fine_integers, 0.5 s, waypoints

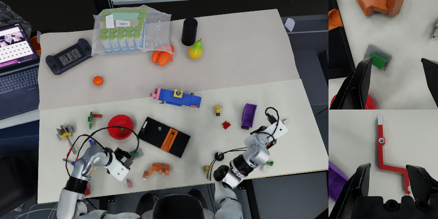R 315 -374 87, 36 -61 -71, -86 -50 -1, 43. L 211 181 76, -1 -46 -89, -71 63 -32, 54. Camera 64 33 1021, 36 0 -93, -1 -100 -1
31509,-37390,8695,22504,-12999,9390,4295,21106,18082,7570,11029,-26554,6426,5425

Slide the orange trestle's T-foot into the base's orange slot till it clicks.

32148,-37092,9086,22698,-12688,9576,4256,18642,12519,6786,644,-28386,186,5178
